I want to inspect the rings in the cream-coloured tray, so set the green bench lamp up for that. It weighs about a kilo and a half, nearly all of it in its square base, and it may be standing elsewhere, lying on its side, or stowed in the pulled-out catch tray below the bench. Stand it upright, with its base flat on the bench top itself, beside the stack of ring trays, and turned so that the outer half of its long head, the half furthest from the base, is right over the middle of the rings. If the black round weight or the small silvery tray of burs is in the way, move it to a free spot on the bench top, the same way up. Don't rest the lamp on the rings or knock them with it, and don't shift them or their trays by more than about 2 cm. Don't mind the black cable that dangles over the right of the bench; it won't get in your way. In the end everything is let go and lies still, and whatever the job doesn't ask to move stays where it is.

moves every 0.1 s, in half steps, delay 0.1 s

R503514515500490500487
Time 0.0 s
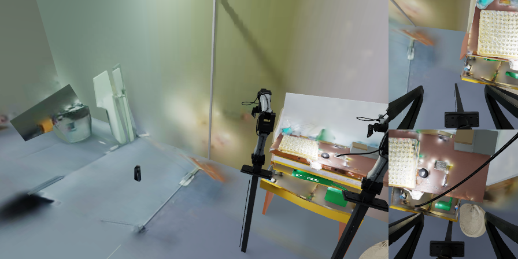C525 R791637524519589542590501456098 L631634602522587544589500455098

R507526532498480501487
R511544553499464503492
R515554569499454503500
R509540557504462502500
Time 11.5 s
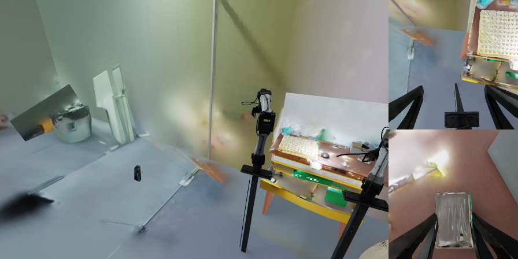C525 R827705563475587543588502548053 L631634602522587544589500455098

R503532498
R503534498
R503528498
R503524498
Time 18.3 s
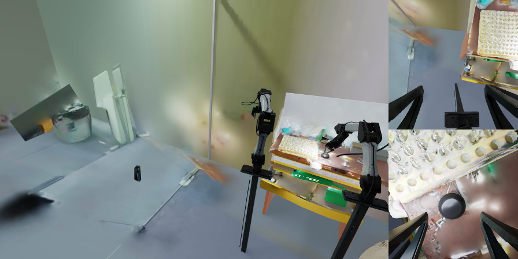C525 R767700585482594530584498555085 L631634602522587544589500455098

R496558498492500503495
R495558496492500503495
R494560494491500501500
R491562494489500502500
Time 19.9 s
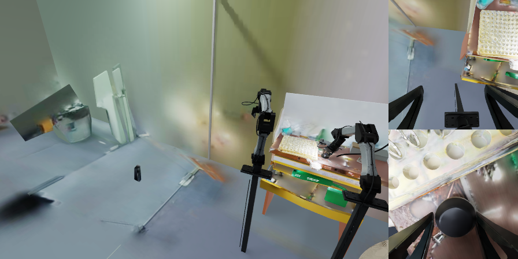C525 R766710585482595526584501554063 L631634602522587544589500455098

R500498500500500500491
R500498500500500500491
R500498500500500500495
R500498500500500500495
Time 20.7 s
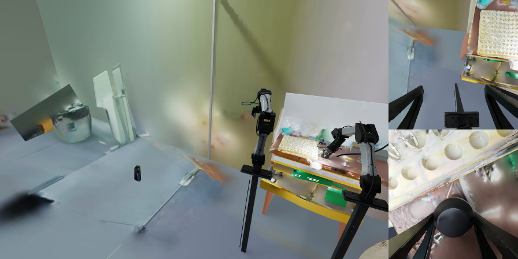C525 R766710585482595527584500554060 L631634602522587544589500455098

R498478501
R498456504499500503500
R514424488499504503500
R526394478504506502500
R547394466507512500500
R563392458512516499500
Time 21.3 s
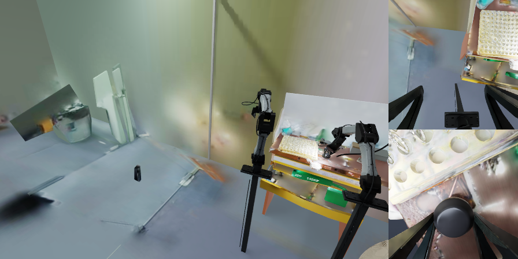C525 R768706580481596519585506552060 L631634602522587544589500455098

R574394456518518498500
R552414466515512497500
R545434463513512498500
R548446461513512498500
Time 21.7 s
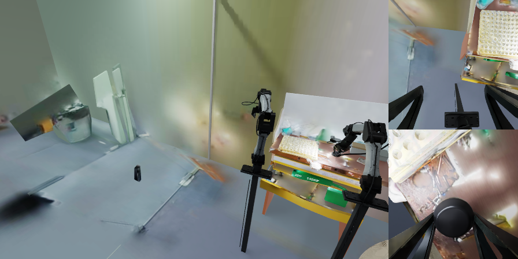C525 R779698573484596523591505542060 L631634602522587544589500455098

R553448450513514498500
R547442469517510496500
R556440472520510494500
R555444471520510494500
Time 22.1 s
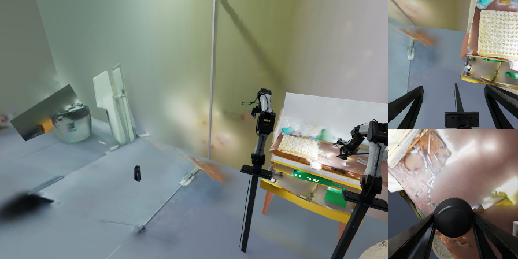C525 R787698564485596522594507533060 L631634602522587544589500455098

R559452458517512493500
R544454473517508493500
R553458472519510492500
R558462471521510491500
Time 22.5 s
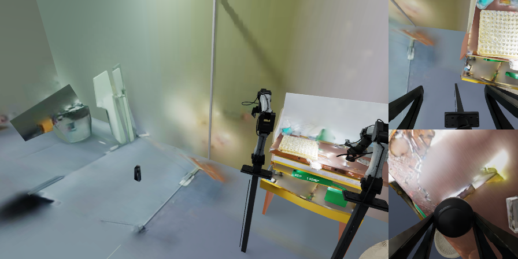C525 R795699555487597522597507525060 L631634602522587544589500455098

R563466461519512492500
R548462475519508492500
R550472478519508492500
R547480481521506491500
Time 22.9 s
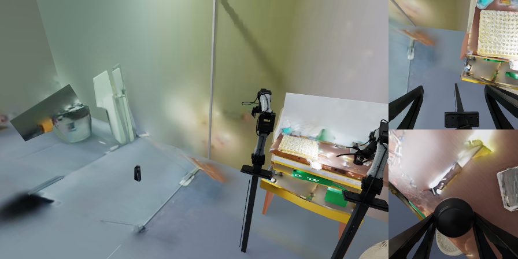C525 R803701546490597523599507516060 L631634602522587544589500455098

R541484482519504492500
R530492494519500492500
R523494509519498489500
R515496519519496489500
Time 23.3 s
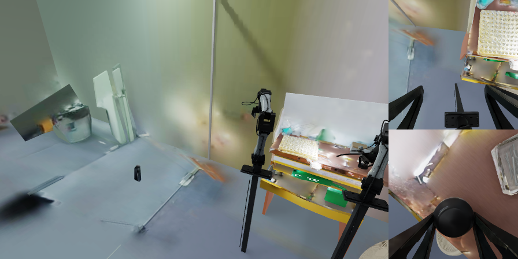C525 R808706541491597524599506511060 L631634602522587544589500455098

R507496522518496491500
R508494523517496493500
R509492525516496494500
R508492523516496494500
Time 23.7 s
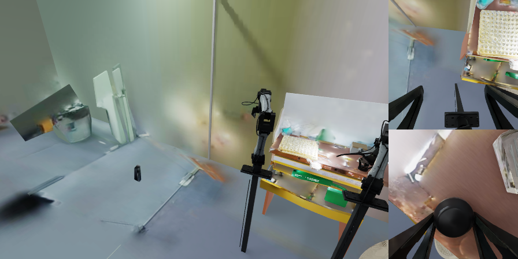C525 R808709541493596526599504512060 L631634602522587544589500455098

R507498522514496496500
R502504518512496497500
R503508515509496499500
R501508512507496500500
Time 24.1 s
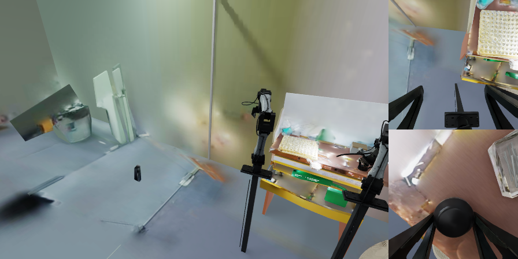C525 R809709543494595529599502512060 L631634602522587544589500455098

R498508508504496499500
R497508507504496499500
R497508507504496499524
R496508505503496501524
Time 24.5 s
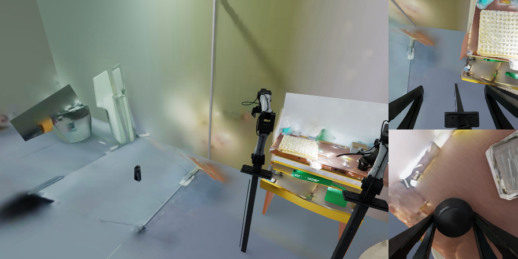C525 R809709543495595530599501512068 L631634602522587544589500455098

R495506503503496501516
R495504503
R497502502
hold
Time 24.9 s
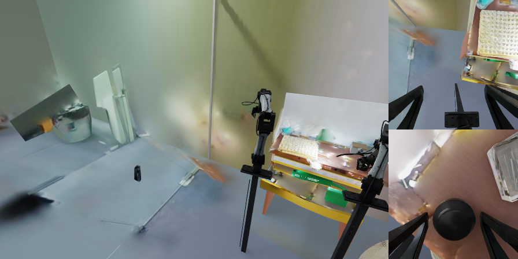C525 R809710544495595531599501513084 L631634602522587544589500455098

hold
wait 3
R506472498
R514444500501502502500
R505402489500500500500
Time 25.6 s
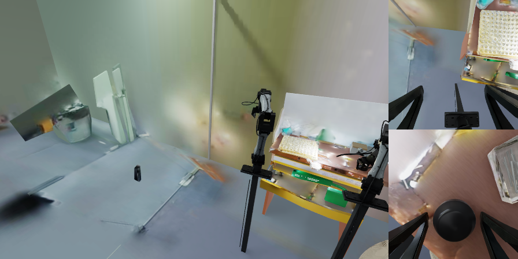C525 R809709544493595531599502514084 L631634602522587544589500455098

R496370479
R459364457499490491495
R432368442497480485495
R418414435493476483491
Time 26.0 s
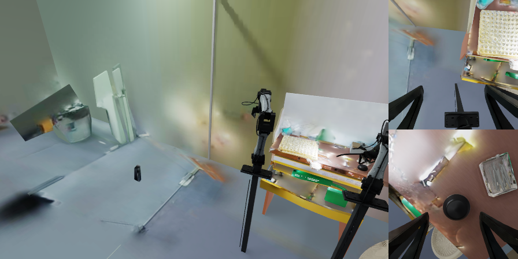C525 R806692541495594533598499518079 L631634602522587544589500455098

R411464432487474484493
R416502431481476486495
R451504448485486488500
R458502458492486484500
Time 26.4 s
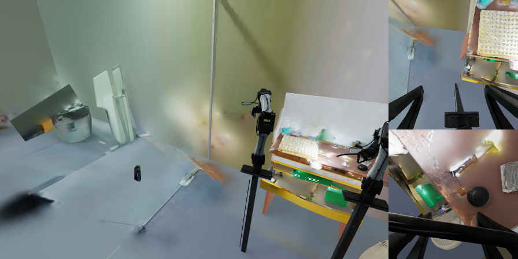C525 R790690533494596526595497532072 L631634602522587544589500455098

R457504461496484479500
R439512456494478477500
R464502471498484479500
R475510481498486479500
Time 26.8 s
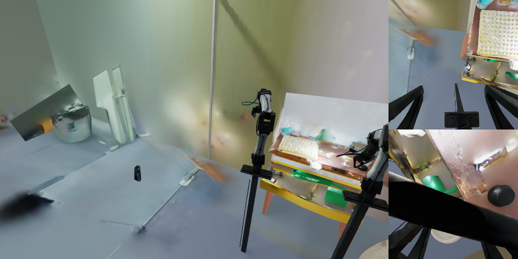C525 R779693526496598521590495544072 L631634602522587544589500455098

R476524482497486481500
R459540475494482480500
R475524481498488482500
R483524492501488480500
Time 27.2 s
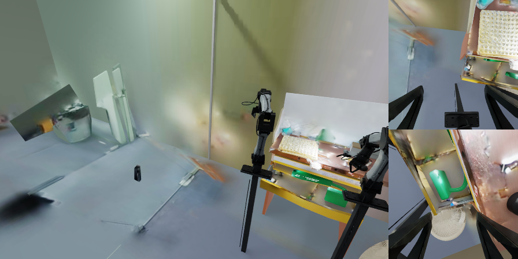C525 R771701522498599515584494554072 L631634602522587544589500455098

R484530501504488478500
R469548497504482478500
R484532498505490482500
R493532507505494482500
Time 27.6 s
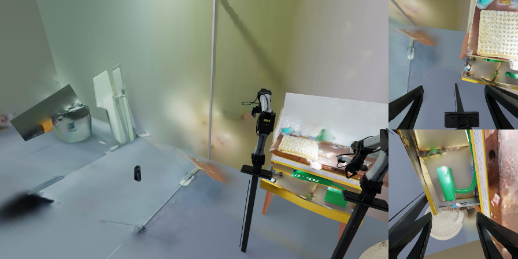C525 R764709518501599512576491564072 L631634602522587544589500455098

R497538517507494481500
R483562511501488483500
R493548504498494487500
R496548512503494486500
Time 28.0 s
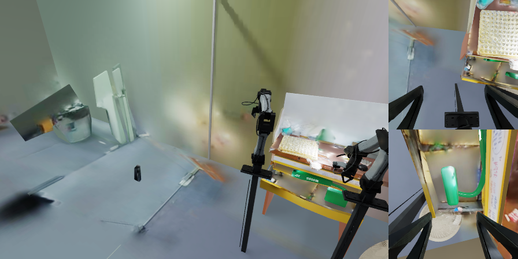C525 R760718518505600509570490571072 L631634602522587544589500455098

R497544524507494486500
R489552519504492485500
R494542516506496487500
R499532517508498487500
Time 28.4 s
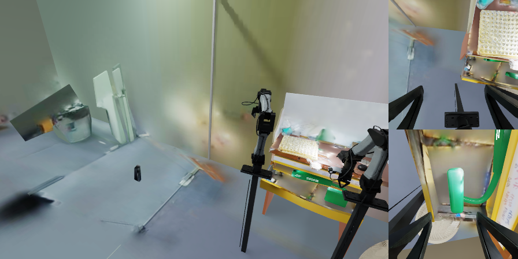C525 R757727518507599508564489576072 L631634602522587544589500455098

R503524519509500489500
R504522517505500489500
R506518513503500491500
R507514510503502491500
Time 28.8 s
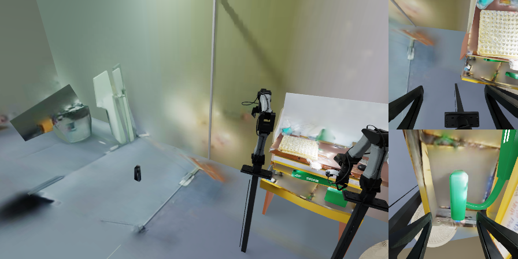C525 R755732519509599509561487579072 L631634602522587544589500455098

R507512510504502492500
R504512507504502492500
R505512504502502492500
R505510504502502492500
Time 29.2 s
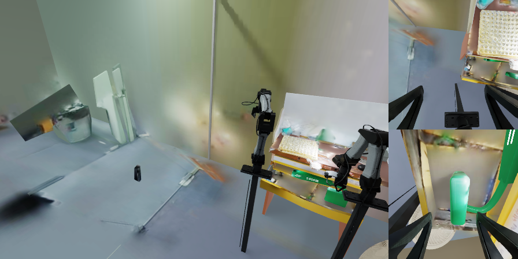C525 R755735519510599509559487580072 L631634602522587544589500455098

R508504504503504493500
R511500505503506493500
R512498504503506493500
R511498502503506493500
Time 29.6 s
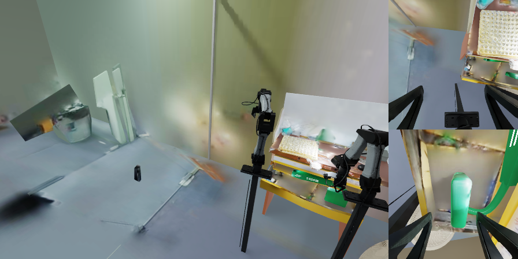C525 R754736520510599510558486580072 L631634602522587544589500455098

R511496502503506493500
R512496499501506494500
R510496501501504494500
R506496501
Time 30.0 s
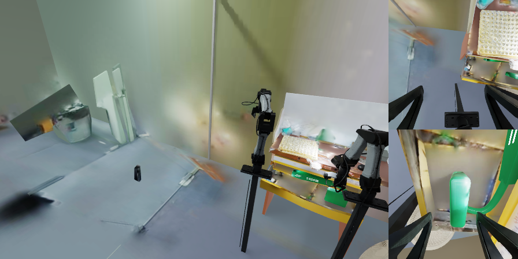C525 R755736520512599510559485579072 L631634602522587544589500455098

R504496502
hold
hold
hold
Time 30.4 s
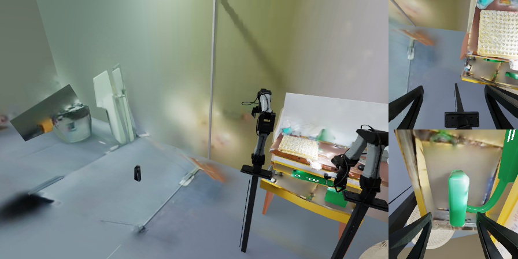C525 R756735520513599510560484579072 L631634602522587544589500455098

R499498503
R499498503
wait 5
R503524512499500498500
R507544522499500496500
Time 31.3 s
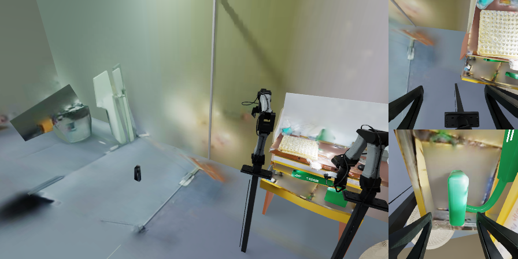C525 R756735520513599511560483579072 L631634602522587544589500455098

R507546522
R507546524
R507540529506500498500
R507542529
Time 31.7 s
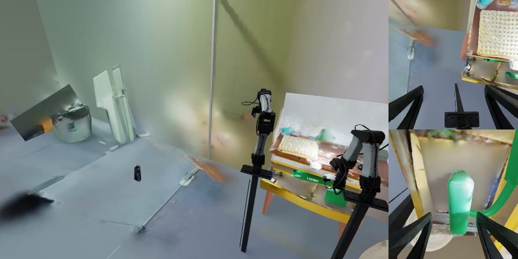C525 R756743521514599509560484579072 L631634602522587544589500455098

R507538522
R506528520
R506524516503500501490
R508524512502500499490
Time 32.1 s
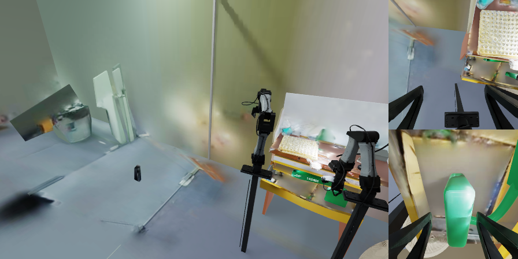C525 R756747523514598510559483579068 L631634602522587544589500455098

R507526507500500500494
R508526504
R508524504
R506520506500498500490
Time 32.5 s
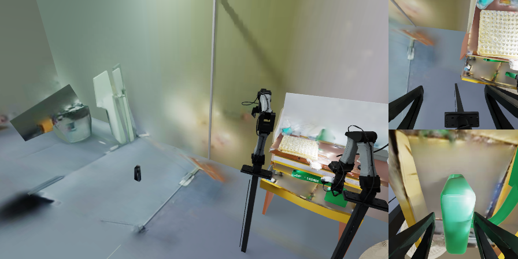C525 R757749523515598510560483578062 L631634602522587544589500455098

R503516505500498500490
R502512503499498498494
R504510502
R504510499497500499460
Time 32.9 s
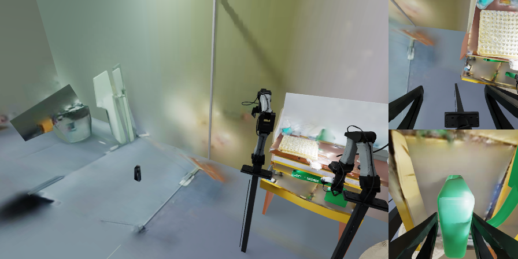C525 R757750524515598511559482578052 L631634602522587544589500455098

R504510499497500499460
R502510499497500499460
R502510496497500499460
R501510497497498499460
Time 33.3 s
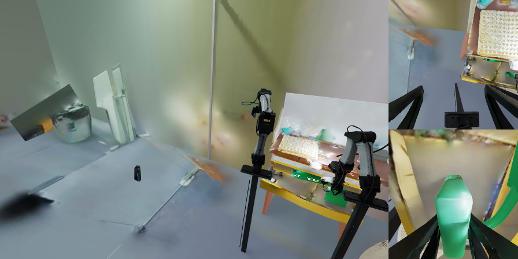C525 R757750524515598512559482578042 L631634602522587544589500455098

R501510497
R501510497
R501510497
R501510497
R501510497
R501510497
R501510497
R501510497
R501510497
R501510497
R501510497
R501510497
R501510497
R502502503502500499490
R505496511505500497490
R506492513505500497490
R507490517508500497490
R506490516508500497490
R506488516508500497490
R506488516508500497490
R506486516507500496490
R506484516507500496490
R506484516506500498490
R504486514503496501490
R503488512499490503490
R498486508496482508490
R494486506491474511490
R491486501487470513490
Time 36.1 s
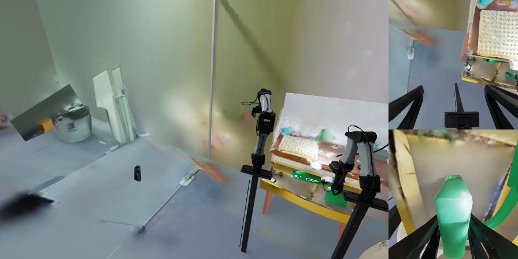C525 R757750524512599509555486582042 L631634602522587544589500455098

R491484501488470515490
R491480504488470515490
R492476513493470514490
R494472521494468513490
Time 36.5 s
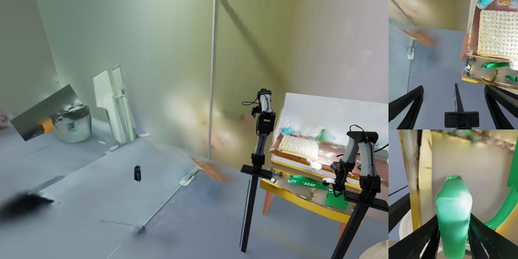C525 R755750519502600498544501590042 L631634602522587544589500455098

R495468525497468514490
R497464524496468515490
R493460514495468518490
R491454508492468520490
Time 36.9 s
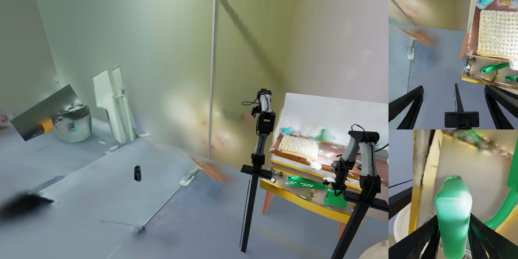C525 R756748521497600495531506595042 L631634602522587544589500455098

R488448501491470523490
R485438496491470526490
R481430493490472528490
R476420489494472531490
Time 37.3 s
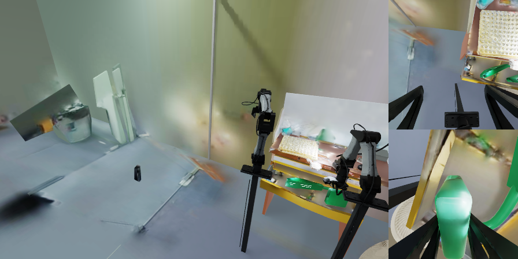C525 R756746520491599487518514597042 L631634602522587544589500455098

R471414486494472531490
R464414476496470529490
R461416466496470529490
R463430470493480526490
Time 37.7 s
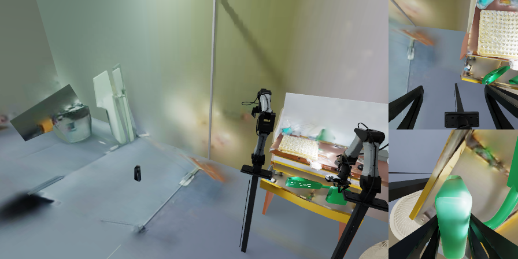C525 R755739519486598485503515599042 L631634602522587544589500455098

R468444473494488523490
R470456477492494520490
R472458480492498517490
R473460482494500516490
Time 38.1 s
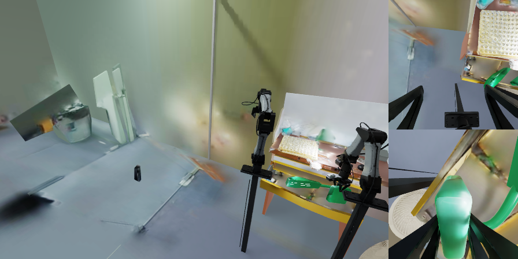C525 R755737518484597484497516599042 L631634602522587544589500455098

R473460484494502516490
R474462483494502516490
R476470482493502514490
R481480482492500513490
